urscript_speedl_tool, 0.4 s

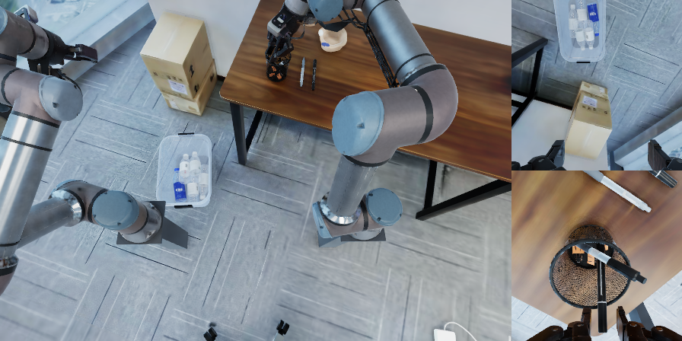R 53 782 719, -38 91 -19, 37 -4 -93, 30. L -495 642 573, -1 87 49, -100 1 -3, 87. Camera 909, 0 94 35, 100 0 0

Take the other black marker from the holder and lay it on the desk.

speedl(in_tool([0.000, 0.000, 0.004, -0.01, 0.00, 0.00]), a=5) # right
rq_move(255) # right
speedl(in_tool([0.000, 0.000, 0.000, 0.00, 0.00, 0.00]), a=5) # left
rq_move(0) # left
